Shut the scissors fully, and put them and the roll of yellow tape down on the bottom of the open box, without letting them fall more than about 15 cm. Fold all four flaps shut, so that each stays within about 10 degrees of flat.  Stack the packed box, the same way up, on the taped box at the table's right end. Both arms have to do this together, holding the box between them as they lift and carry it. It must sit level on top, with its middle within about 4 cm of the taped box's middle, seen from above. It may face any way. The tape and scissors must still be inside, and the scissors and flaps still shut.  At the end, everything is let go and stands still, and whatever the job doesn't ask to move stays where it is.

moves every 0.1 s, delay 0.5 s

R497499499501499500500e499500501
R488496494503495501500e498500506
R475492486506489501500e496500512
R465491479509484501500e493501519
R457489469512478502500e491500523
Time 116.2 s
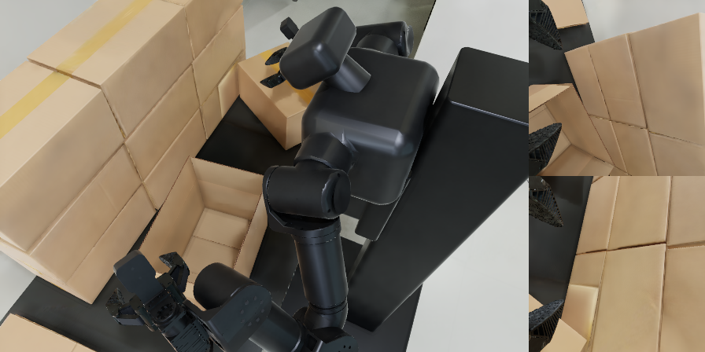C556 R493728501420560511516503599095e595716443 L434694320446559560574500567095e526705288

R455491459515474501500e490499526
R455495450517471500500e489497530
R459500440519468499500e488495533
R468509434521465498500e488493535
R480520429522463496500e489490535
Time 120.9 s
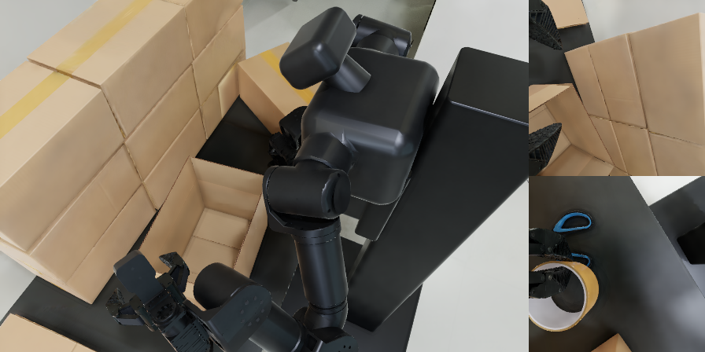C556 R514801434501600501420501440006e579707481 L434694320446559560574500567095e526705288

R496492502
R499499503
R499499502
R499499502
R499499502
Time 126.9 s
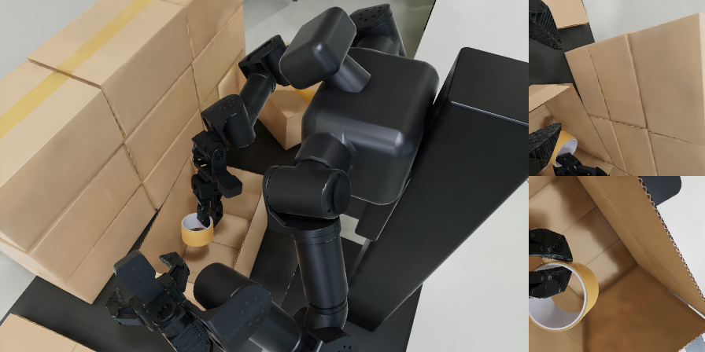C556 R461752370494592461420472447006e512686467 L434694320446559560574500567095e526705288

R504537498
R504535498
R504531498
R503527498e508513489
R503515497500500499523e506510492
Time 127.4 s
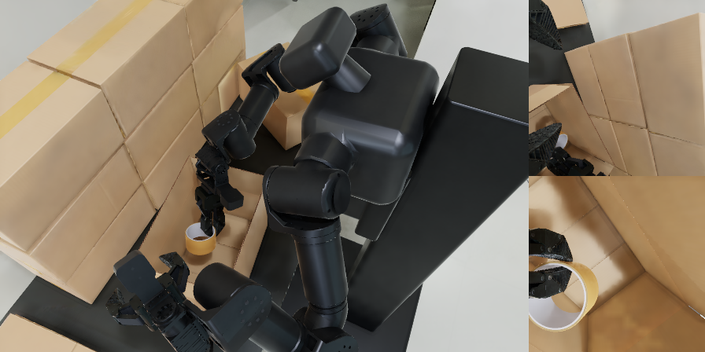C556 R461768371494592461420472447006e515691465 L434694320446559560574500567095e526705288

R505505496499500499523
R502500496499499500519
R502500497499499500508
hold
hold
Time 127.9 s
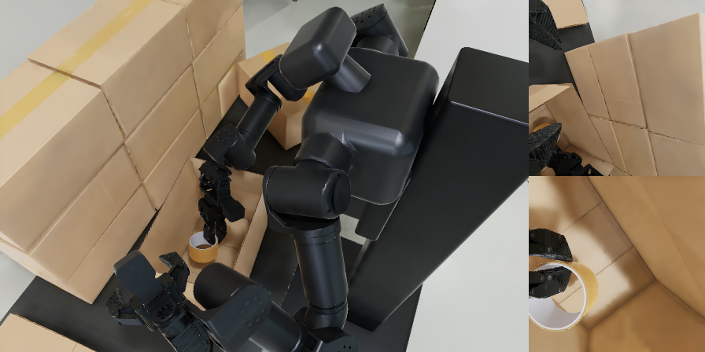C556 R461783371494592461420473447008e517696461 L434694320446559560574500567095e526705288

hold
hold
R500487500
R500474500
R498458500
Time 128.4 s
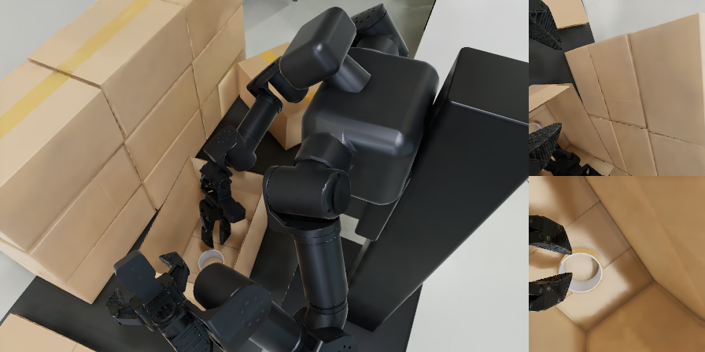C556 R462783370495592460420472447028e518697460 L434694320446559560574500567095e526705288

R498450501
R497444501
R497443501
R497442502e493487506
R498442503e492487505
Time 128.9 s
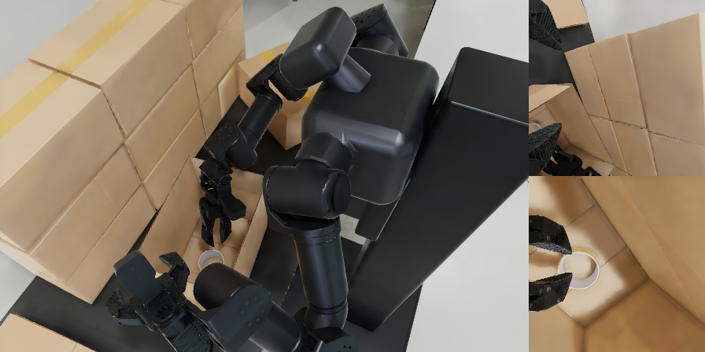C556 R463776370495592460420473447028e517695462 L434694320446559560574500567095e526705288

R505446511501501501507
R511449519502501501507
R517457529503500501514
R521463536503500502511
R524468540504500501517
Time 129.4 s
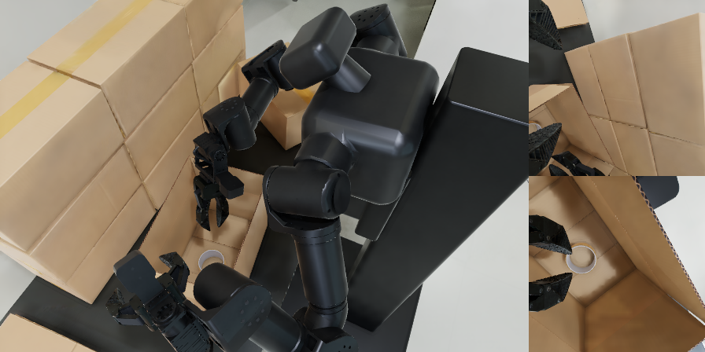C556 R463749370496592460420473447028e514688467 L434694320446559560574500567095e526705288

R525469541504500501513
R524469541503501502518
R525469541504501501513
R525469541504501501518e519470533
R524469540504501502513e522467534
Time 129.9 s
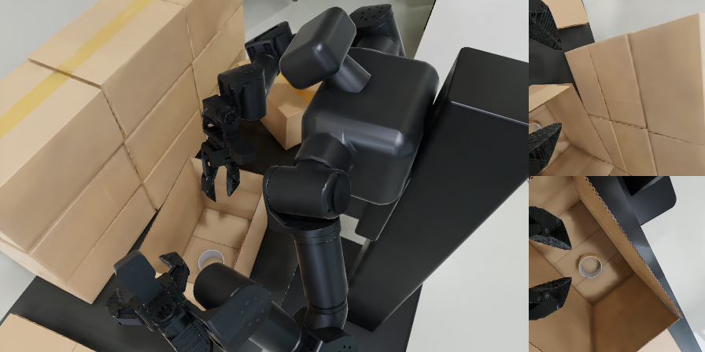C556 R472727383495593464420475446043e515681478 L434694320446559560574500567095e526705288

R519471539504501503515
R519474534503501502510
R510485520502501501507e515483515
R502495507e505488507
R499499503
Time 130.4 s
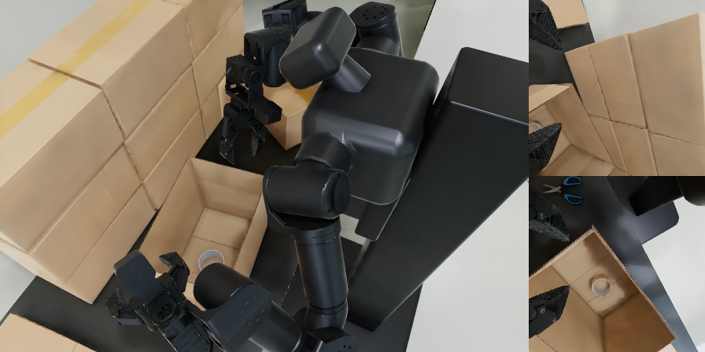C556 R486712402495595470420478445067e524671493 L434694320446559560574500567095e526705288

hold
hold
hold
hold
R503511504
